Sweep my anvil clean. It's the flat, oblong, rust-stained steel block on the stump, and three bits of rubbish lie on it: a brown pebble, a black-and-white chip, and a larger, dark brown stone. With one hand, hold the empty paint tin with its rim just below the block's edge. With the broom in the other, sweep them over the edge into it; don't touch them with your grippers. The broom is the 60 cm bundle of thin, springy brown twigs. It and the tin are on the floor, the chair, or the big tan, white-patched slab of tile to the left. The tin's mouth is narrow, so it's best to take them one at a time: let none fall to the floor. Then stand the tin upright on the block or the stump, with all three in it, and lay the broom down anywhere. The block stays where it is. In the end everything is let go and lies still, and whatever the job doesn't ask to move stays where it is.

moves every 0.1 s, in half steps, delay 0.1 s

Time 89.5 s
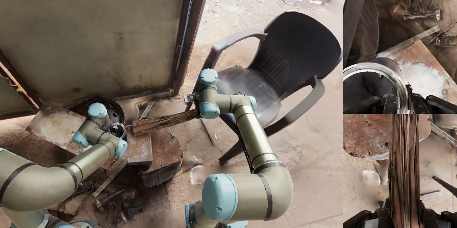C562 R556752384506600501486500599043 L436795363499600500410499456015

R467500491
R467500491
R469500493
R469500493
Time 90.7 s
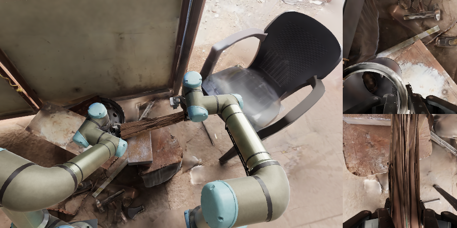C562 R539752380506600501486500599043 L436795363499600500410499456015

R496480498
R521458504
R561438510
R586434513
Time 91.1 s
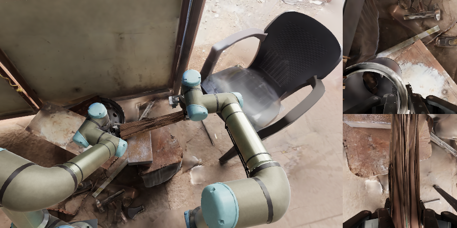C562 R540747379506600501486500599043 L436795363499600500410499456015

R606434515
R606432515
R588444513
R568456511
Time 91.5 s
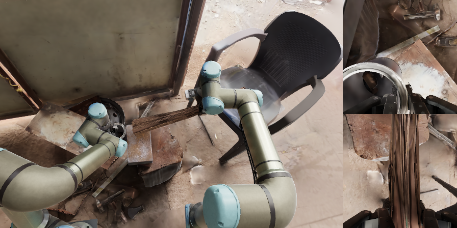C562 R555737381506600500486500599043 L436795363499600500410499456015

R533478507
R514490502
hold
hold
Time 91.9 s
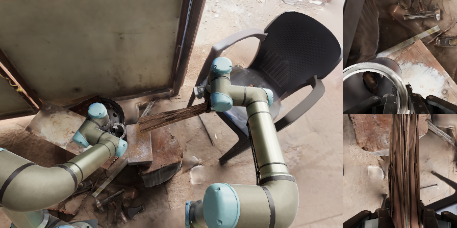C562 R564732383506600501486500599043 L436795363499600500410499456015

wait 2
R498502502500502500490
R492508505502506500490
R487520507504512502490
R479532508506516501490
R473544509506522501490
R465552512508526501490
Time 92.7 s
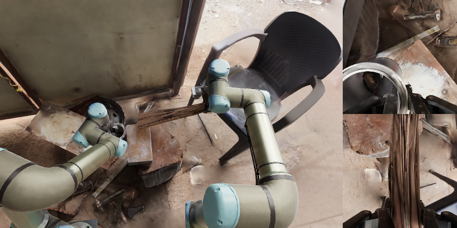C562 R562735384506600503493497600043 L436795363499600500410499456015

R461560510510532501490
R457566509512536503490
R450570505513540505490
R448574502513542507490
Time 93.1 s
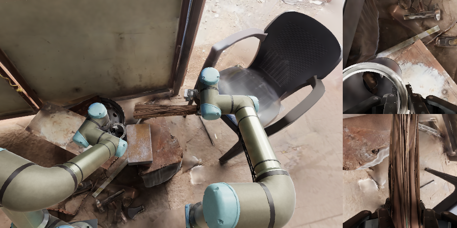C562 R554746386506599509514490599043 L436795363499600500410499456015

R441576496513544509490
R441580490513546511490
R438578484513548513490
R439578478513548513490
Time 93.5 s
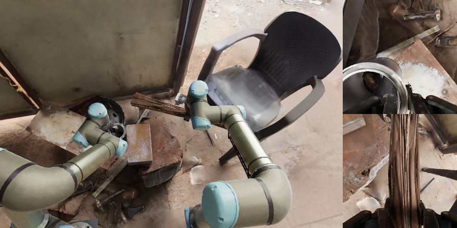C562 R545757385504599516538484591043 L436795363499600500410499456015

R439574472514548515490
R442572466514548515490
R444568462512548517490
R447562457512546519490
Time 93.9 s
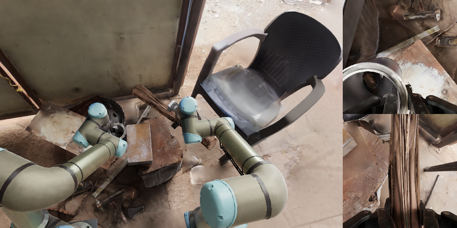C562 R533772380501597525568481571043 L436795363499600500410499456015

R451558455510544519490
R455552451510540519490
R458546450508538519490
R465540451506536519490
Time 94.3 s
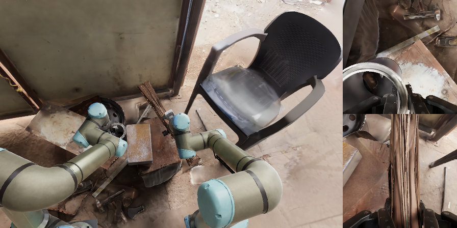C562 R525781373498595531585485551043 L436795363499600500410499456015

R469534455506534517490
R473528459504528516490
R480524462503524514490
R485518469501518512490
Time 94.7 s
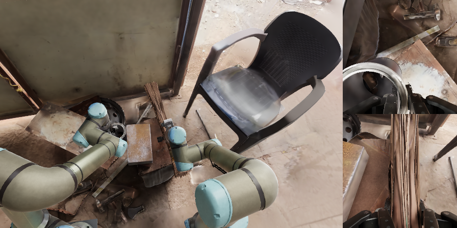C562 R519788364494593536595495530043 L436795363499600500410499456015

R490514477501514510490
R493508487501508506490
R497506492
R498502498
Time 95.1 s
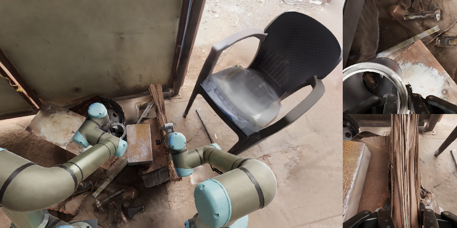C562 R517790360491592537597500522043 L436795363499600500410499456015

hold
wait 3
L494478499
L490456499
L488416499
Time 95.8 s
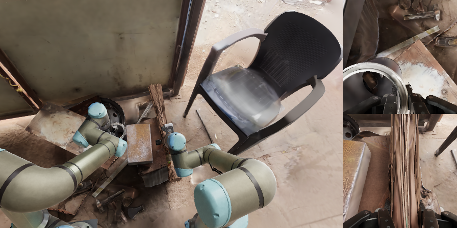C562 R517790360491592537598500522043 L435793363499600500410499456015

L492396499
L496378500
L498378500
L500378502
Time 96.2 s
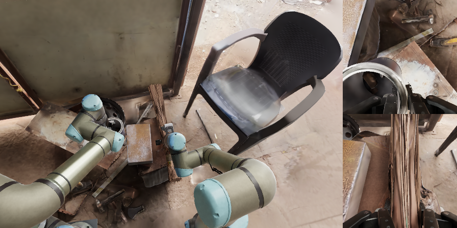C562 R517790360491592537598500522043 L434778363499600500410499456015

L498380500
L500404502
L500424500
L500464500
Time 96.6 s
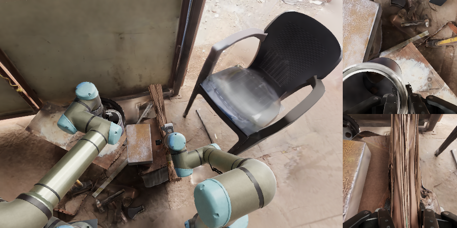C562 R517790360491592537598500522043 L434755363499600500410499456015

L500482500
hold
hold
L545502491
L641508461
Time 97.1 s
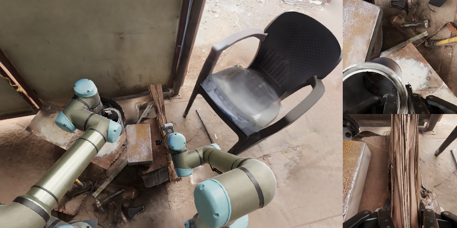C562 R517790360491592537598500522043 L435752363499600500410499456015

L725512424
L706512416
L609506450
L529502485
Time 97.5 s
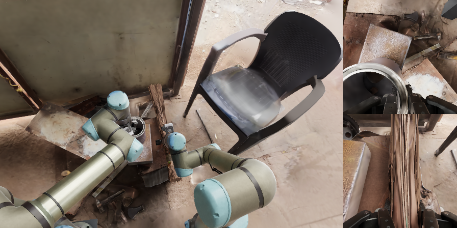C562 R517790360491592537598500522043 L467753352499600500410499457015

hold
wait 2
R500504500 L500504500
R498508498 L500508500
R498510500 L500510500
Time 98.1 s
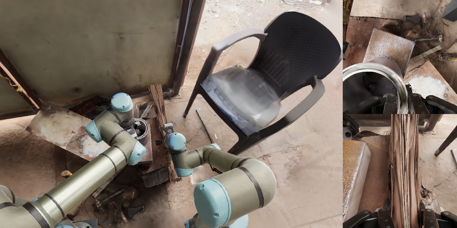C562 R517790360491592537598500522043 L468754351500600500410500456015

R498510498 L498512498
R500510498 L500510498
R500508498 L500510498
R500506498 L500508500
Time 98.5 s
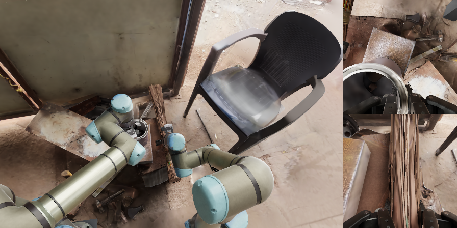C562 R517792360492592537598500522043 L468755351500600500410500456015

R498506498 L500508500
R498506498 L500508500
R498506498 L500508500
R500506498 L500508498
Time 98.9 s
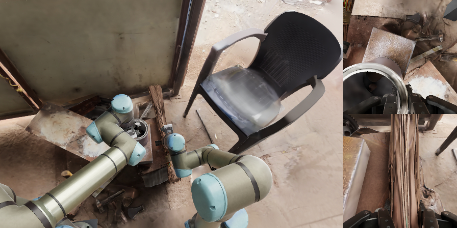C562 R517793360492592537598500522043 L468756351500600500410500456015

R498506498 L500508498
R498506498 L498508498
R498506498 L500506500
R498504500 L500508500
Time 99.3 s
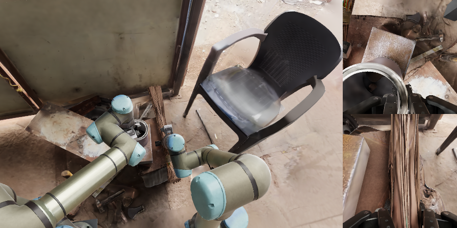C562 R516794360492592537598500522043 L468757351500600500410500456015

R498504500 L500508500
R498506498 L500508500
R500504500502500500532 L500506498500498500535
R500502498502500500532 L500504498500498500535
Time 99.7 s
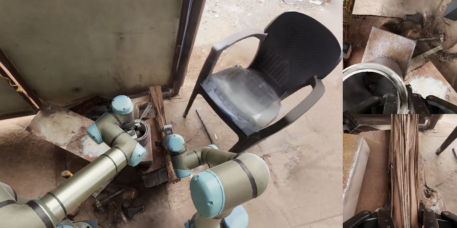C562 R516795360492592537598500522043 L468758351500600500410500456015

R500500498500500500532 L498502498500500500535
R498500498498500500523 L500500500500500500525
R498500498498500500512 L500500500500500500513
hold
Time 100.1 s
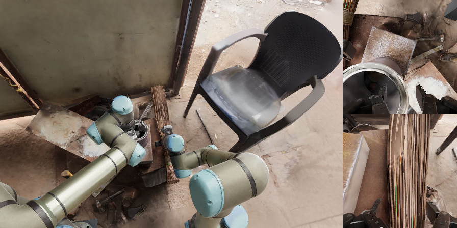C562 R516795360492592537598500522074 L468758351500600500410500456050

hold
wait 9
R500476500 L500478500
R500452500 L500454500
R502412502 L503414510
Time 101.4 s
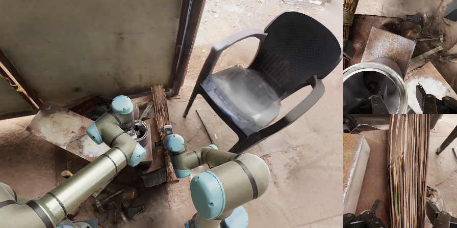C562 R516793360492593537598500522074 L468756351499600500410499456051

R502394502 L504394520
R524382499 L511388545
R544386497 L515396561
R566394495 L518404575
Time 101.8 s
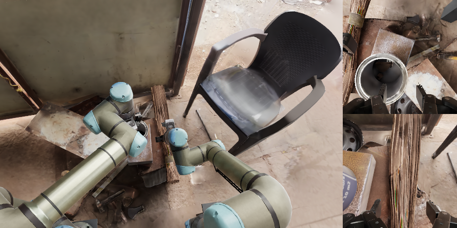C562 R518775359492593537598500522074 L469739356500600500410500456051

R570400497 L518406573
R562422497 L515424561
R548438499 L511442547
R524470499 L505472524
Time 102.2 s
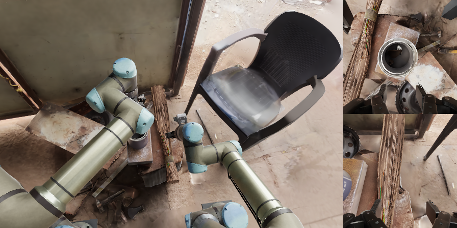C562 R530758358492592537598500522074 L473723368500600500410500456051

R510486501 L501486512
hold
hold
hold
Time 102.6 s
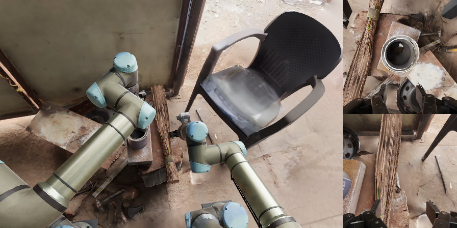C562 R532755358492592537598500522074 L473721370500600500410500456051

hold
hold
hold
hold
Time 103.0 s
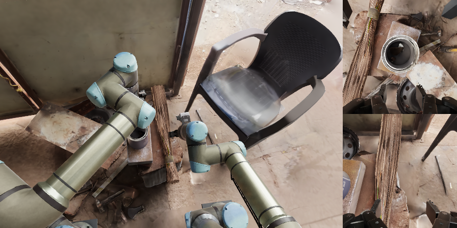C562 R532755358492592537598500522074 L473721370500600500410500456051

hold
hold
hold
hold
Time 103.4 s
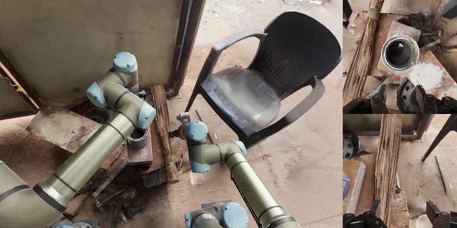C562 R532755358492592537598500522074 L473720370500600500410500456051

hold
hold
hold
hold
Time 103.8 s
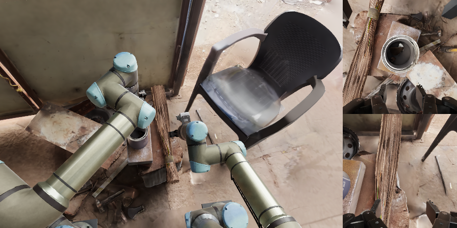C562 R532755358492592537598500522074 L473720370500600500410500456051

done
